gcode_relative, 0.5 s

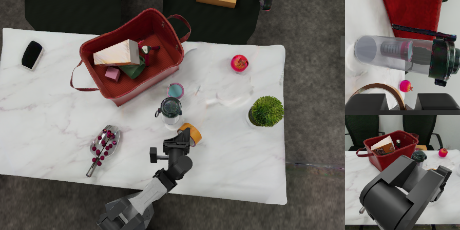R 263 -334 129, 90 -27 -35, 33 -9 94, 9. Camera 109 -229 1534, 16 -4 -99, -25 -97 0

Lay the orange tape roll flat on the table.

G91 G1 X-8.3 Y35.3 Z-3.6 A17.5 B9.0 C-0.2 S0.0
